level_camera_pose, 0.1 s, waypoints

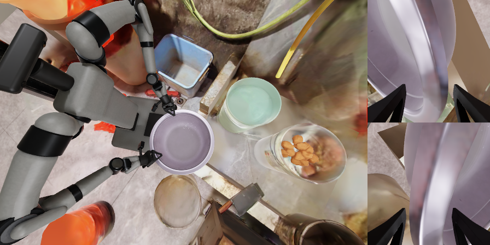R -250 761 -32, 56 82 12, 71 -54 45, 51. L -161 762 252, 35 73 -58, -20 67 72, 51. Camera 1063, -12 97 23, 99 12 0
R437690242556582512571446545051 L460691313535573442480567572051

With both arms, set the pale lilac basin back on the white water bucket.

R438690243557582510570446546051 L461692312535573442479567572052
